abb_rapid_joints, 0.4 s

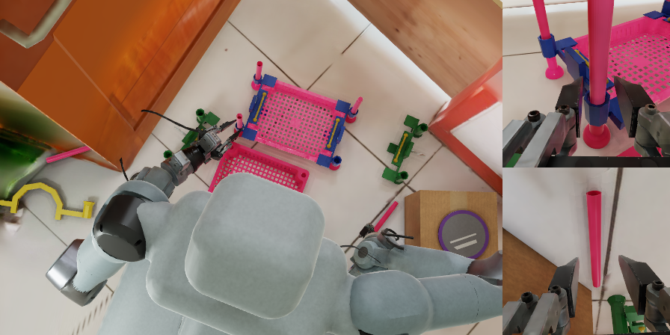R joints -11 35 -101 109 -65 -31 -46, 216 -290 74, 33 -10 -94, 29 96 0, 37. L joints 90 -70 -22 -76 -7 -27 18, 348 173 99, 83 -45 -33, -48 -88 -3, 27. Camera 1 -3 1792, 15 6 -99, 37 -93 0
T_ROB_R: MoveAbsJ [-11.0,34.6,-101.5,109.1,-65.0,-31.0,-45.5], vmax, fine, tool0;
T_ROB_R: g_MoveTo 37.2;
T_ROB_L: MoveAbsJ [89.7,-70.2,-21.8,-75.6,-7.2,-26.5,18.2], vmax, fine, tool0;
T_ROB_L: g_MoveTo 27.5;

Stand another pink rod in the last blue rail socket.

T_ROB_R: MoveAbsJ [-14.7,37.5,-98.0,102.0,-62.8,-28.7,-42.0], vmax, fine, tool0;
T_ROB_R: g_MoveTo 37.4;
T_ROB_L: MoveAbsJ [89.6,-70.3,-21.9,-75.6,-7.3,-26.9,18.2], vmax, fine, tool0;
T_ROB_L: g_MoveTo 27.6;
